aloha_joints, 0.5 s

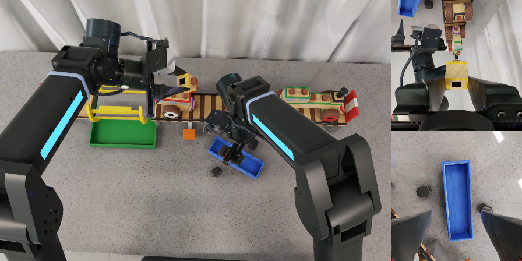R joints 21 130 93 -61 1 -33, 356 -116 112, -15 -9 -99, -81 58 7, 66. L joints -9 124 101 -41 61 70, 458 30 287, 8 -90 -44, 99 2 13, 31. Camera 150 3 845, 33 1 -94, -1 -100 -1
[-0.150, 2.172, 1.764, -0.713, 1.057, 1.221, 0.37, 0.373, 2.273, 1.617, -1.073, 0.025, -0.575, 0.79]

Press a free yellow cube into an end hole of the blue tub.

[-0.150, 2.171, 1.764, -0.713, 1.057, 1.216, 0.00, 0.401, 2.302, 1.551, -1.019, 0.133, -0.595, 0.81]
